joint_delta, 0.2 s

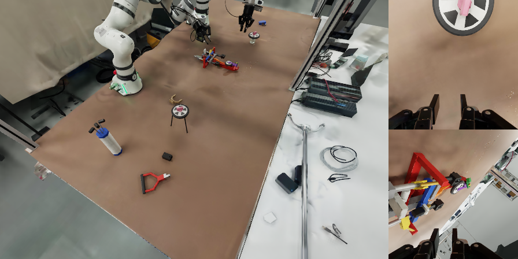R joints 82 47 0 -85 -61 87 1, 303 41 140, 82 -46 -34, 56 51 65, 23. L joints -11 4 -8 -138 -24 145 -69, 473 320 138, 1 -27 -96, 94 -34 10, 33. Camera 855 -1124 852, -29 49 -82, 87 49 -2

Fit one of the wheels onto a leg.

R509507498504488484487501 L515515532559632441478499
